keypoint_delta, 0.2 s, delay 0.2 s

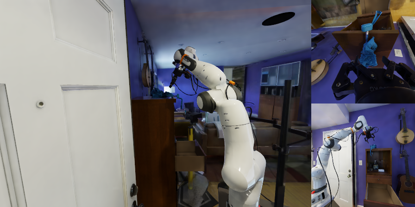R 132 2 1120, -43 81 39, -24 32 -92, 86. Camera 108, 0 14 99, 100 4 0

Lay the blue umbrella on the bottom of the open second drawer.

R483537515497502494493493502
